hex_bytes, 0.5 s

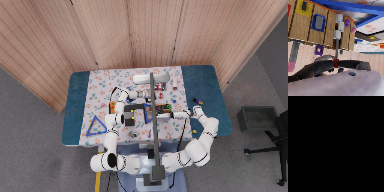R 71 1231 511, -44 50 75, -82 13 -56, 8, tips -6 101 112, -21 109 144, -26 82 95, -39 82 75, -56 86 66. L 31 1249 594, 15 87 -47, 88 10 46, 0, tips 11 98 104, 37 110 135, 39 81 90, 54 82 79, 65 87 60. Camera 1359, -2 89 46, 100 2 0

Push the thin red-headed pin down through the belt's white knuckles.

80282B7E6802802803FFF800800800800800800800800800800800800800800800800800800800800800FFF800800800800800800800800800800800800800800800
